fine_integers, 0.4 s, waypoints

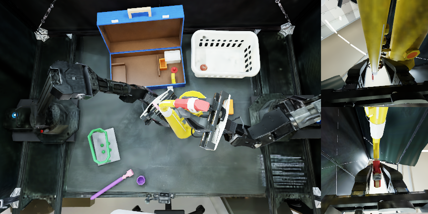R -28 -53 402, 34 87 34, -94 34 8, 22. L -36 -32 220, -61 -55 57, 69 -72 4, 39. Camera -136 -5 860, 22 2 -98, -1 -100 -2
-2816,-5262,40164,-6856,11036,11116,2160,-3569,-3245,22048,11369,4065,-21341,3897

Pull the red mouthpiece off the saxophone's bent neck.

-3426,-6657,41764,-6849,10948,11163,0,-3427,-3053,22166,11359,4044,-21381,2852
